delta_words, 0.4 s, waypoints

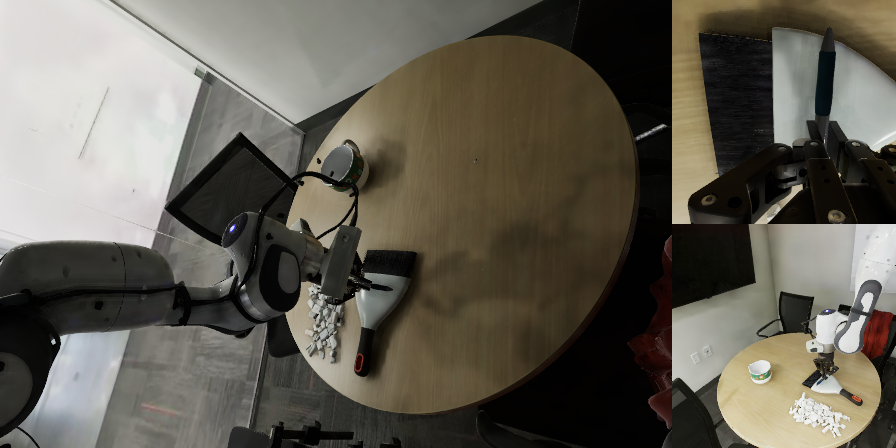R -555 690 339, 0 100 0, -38 0 -93, 10. Camera 757, -59 64 48, 73 68 0

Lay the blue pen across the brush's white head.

R left 11 down 12 near 38 ccw 8 close 10
